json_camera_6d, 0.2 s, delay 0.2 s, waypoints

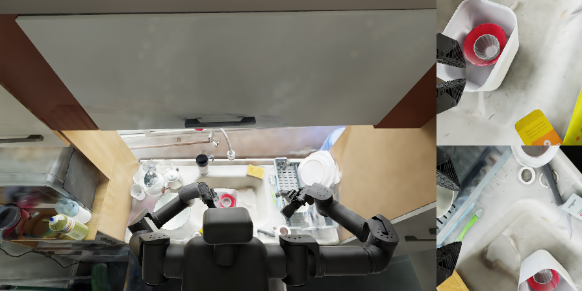R 361 323 1287, -19 37 91, -69 -71 15, 73. L -27 343 1386, 18 43 88, -91 41 -2, 17. Camera 1509, -1 -54 -84
{"right": {"position": [0.361, 0.323, 1.287], "rotation": [-0.700, 0.601, -0.386, -0.690, -0.709, 0.145], "gripper": 0.073}, "left": {"position": [-0.027, 0.343, 1.386], "rotation": [0.374, 0.802, -0.465, -0.910, 0.413, -0.018], "gripper": 0.017}}

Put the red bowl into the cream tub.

{"right": {"position": [0.421, 0.331, 1.280], "rotation": [-0.706, 0.600, -0.376, -0.684, -0.714, 0.146], "gripper": 0.073}, "left": {"position": [-0.017, 0.340, 1.399], "rotation": [0.332, 0.806, -0.490, -0.924, 0.383, 0.004], "gripper": 0.017}}
